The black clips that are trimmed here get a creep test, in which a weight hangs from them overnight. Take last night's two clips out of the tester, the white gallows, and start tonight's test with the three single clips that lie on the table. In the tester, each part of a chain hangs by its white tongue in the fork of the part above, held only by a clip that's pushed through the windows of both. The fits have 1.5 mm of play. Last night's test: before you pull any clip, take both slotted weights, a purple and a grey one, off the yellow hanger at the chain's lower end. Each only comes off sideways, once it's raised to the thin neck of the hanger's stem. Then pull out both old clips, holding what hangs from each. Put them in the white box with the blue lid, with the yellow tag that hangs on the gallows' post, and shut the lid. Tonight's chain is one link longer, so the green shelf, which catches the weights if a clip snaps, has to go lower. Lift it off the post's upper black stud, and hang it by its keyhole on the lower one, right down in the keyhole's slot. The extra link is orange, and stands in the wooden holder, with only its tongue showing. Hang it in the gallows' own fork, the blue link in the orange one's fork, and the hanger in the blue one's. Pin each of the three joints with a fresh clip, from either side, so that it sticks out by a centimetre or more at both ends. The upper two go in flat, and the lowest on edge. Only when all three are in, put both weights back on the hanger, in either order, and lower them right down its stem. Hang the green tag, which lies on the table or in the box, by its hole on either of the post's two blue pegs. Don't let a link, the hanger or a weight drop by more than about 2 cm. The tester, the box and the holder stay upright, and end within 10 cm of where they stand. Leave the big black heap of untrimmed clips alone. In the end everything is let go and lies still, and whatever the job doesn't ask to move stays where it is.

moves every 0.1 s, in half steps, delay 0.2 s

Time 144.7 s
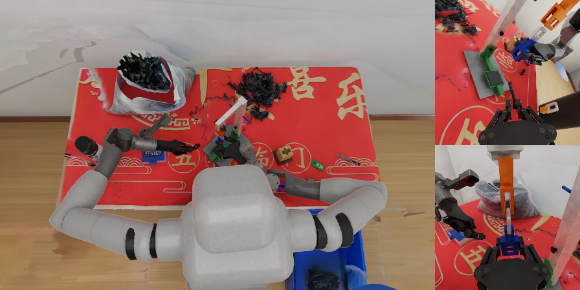C571 R503758348430510570571499571032e622721286 L478765339593536499524434429010e393712270

L541424489447484472492
L543426489447484472492e506518481
L544428487447486472492e503516482
L539438490457490474491
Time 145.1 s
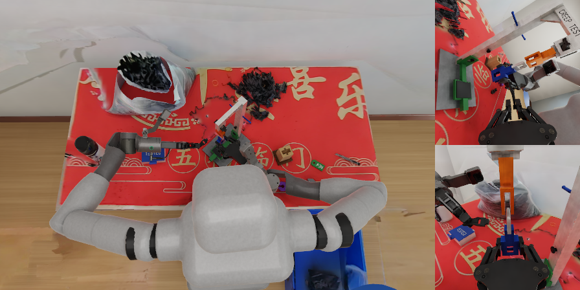C571 R503758348430510570571499571032e622721286 L487749338599516503516407466010e393713267

L529454492466494482492
L519470497478498489491
L512482498488500493491
L506488502495498496491
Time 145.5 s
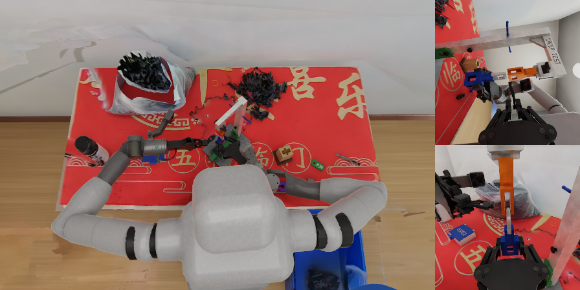C571 R503758348430510570571499571032e622721286 L494738336600501507502400496010e393715265

L503494499e496490505
L502496501
L499494502
L499494502
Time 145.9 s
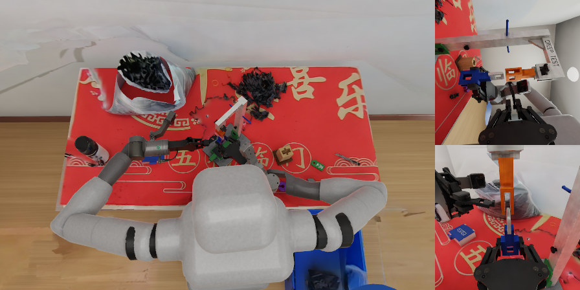C571 R503758348430510570571499571032e622721286 L496737336600499508499400501010e393714265

L499494502
L499494502
L499496502
L499496502
L499494502
L499494502
L499494502
L499496502
L499496502
L499496502
L499496502
L499496502
R496500500501500503490 L502498501503496497491
R493500501500500504490 L504502500506492496491
R494502500 L506506496506492496491
L506502496505492493491
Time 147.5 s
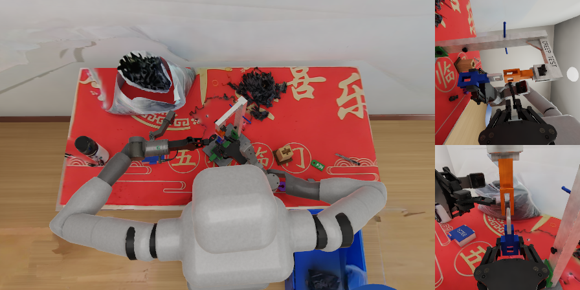C571 R502757349430508571571499571032e622721286 L496736336599498510498400498010e392714265

R498496499 L507500499505490493491
R498492499 L507502499507490494491
R500488500 L505502498507492494491
R501488503 L503502497504492495491
